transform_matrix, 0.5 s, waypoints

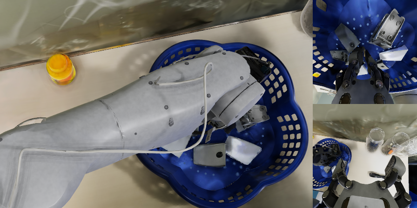R 457 -350 226, 79 20 -58, 26 -97 2, 121. L 414 -107 14, 6 -7 -100, -82 -58 -1, 1. Camera 185 35 918, 29 -4 -96, -13 -99 0
right matrix: 0.551 0.260 0.793 0.457 0.169 -0.965 0.199 -0.350 0.817 0.025 -0.576 0.226; gripper: 0.121
left matrix: 0.574 -0.817 0.062 0.414 -0.814 -0.577 -0.069 -0.107 0.092 -0.011 -0.996 0.014; gripper: 0.001

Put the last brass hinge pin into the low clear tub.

left matrix: 0.569 -0.821 0.051 0.409 -0.818 -0.571 -0.071 -0.107 0.087 -0.001 -0.996 0.032; gripper: 0.000
